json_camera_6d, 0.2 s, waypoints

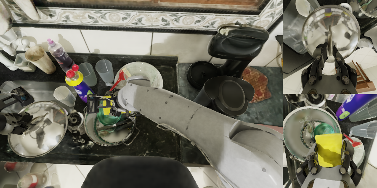R -132 46 685, -52 19 83, -5 -98 20, 80. L -422 114 596, 15 20 97, 80 55 -24, 13. Camera 804, 0 -40 -92
{"right": {"position": [-0.132, 0.046, 0.685], "rotation": [-0.854, -0.063, -0.516, -0.049, -0.979, 0.199], "gripper": 0.080}, "left": {"position": [-0.422, 0.114, 0.596], "rotation": [0.582, -0.810, 0.075, 0.799, 0.552, -0.238], "gripper": 0.013}}

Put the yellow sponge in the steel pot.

{"right": {"position": [-0.150, 0.062, 0.682], "rotation": [-0.861, -0.159, -0.484, 0.012, -0.956, 0.293], "gripper": 0.069}, "left": {"position": [-0.422, 0.114, 0.596], "rotation": [0.581, -0.810, 0.077, 0.800, 0.551, -0.237], "gripper": 0.000}}
